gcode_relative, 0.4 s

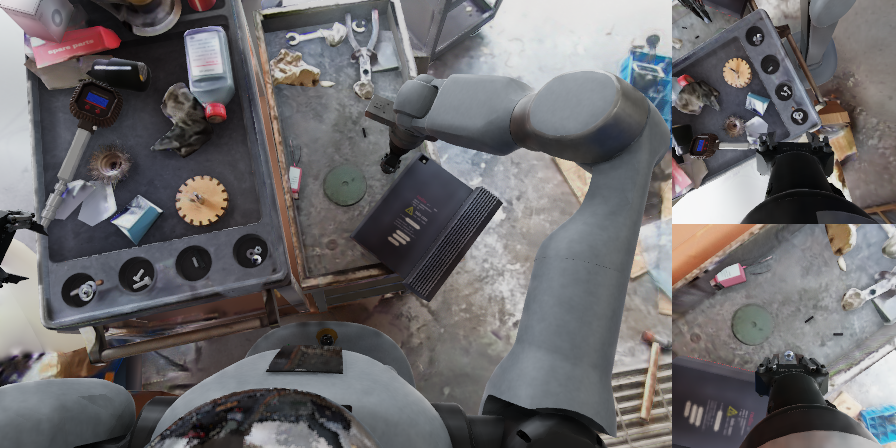R 517 -143 -173, 3 8 -100, 91 -42 0, 38. L 231 449 129, 0 0 -100, -97 26 0, 70. Camera 101 -27 868, 25 1 -97, 2 -100 0

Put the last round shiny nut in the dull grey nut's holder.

T1 G91 G1 X0.9 Y-1.0 Z-0.8 A0.2 B-0.1 C-0.1 S10.8
T2 G91 G1 X0.0 Y0.0 Z0.0 A0.0 B0.0 C0.0 S70.2
